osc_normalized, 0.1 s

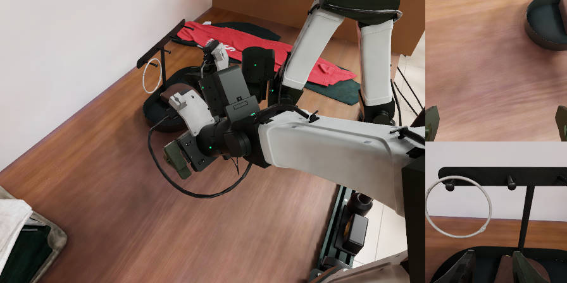R 458 -130 141, 100 5 -5, 5 -100 1, 27. L 336 89 148, 71 -17 -68, -24 -97 -1, 95. Camera 98 427 600, 32 -60 -73, -88 -47 0

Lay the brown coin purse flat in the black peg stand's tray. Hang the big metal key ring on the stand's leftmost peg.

[-0.020, -0.003, -0.001, 0.000, 0.000, 0.000, 0.41, 0.000, 0.000, 0.000, 0.000, 0.000, 0.000, -1.00]
